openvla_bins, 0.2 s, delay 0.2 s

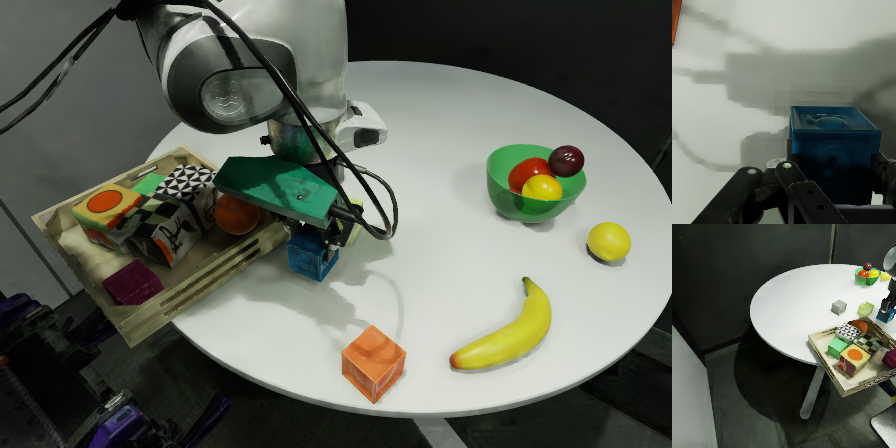R -32 32 595, 0 73 68, -88 -32 35, 49. Camera 492, -3 -73 -69

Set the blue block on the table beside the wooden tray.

123 127 133 128 132 132 26
